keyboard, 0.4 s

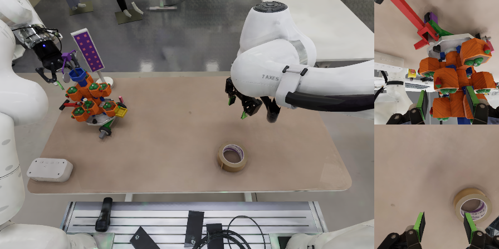R 167 546 432, 0 100 -1, 53 -1 -85, 67. L -463 540 563, 47 71 -53, 74 1 67, 65. Camera 721, -2 83 56, 100 2 0

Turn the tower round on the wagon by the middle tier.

L> d7 f8 s6 l1 x1
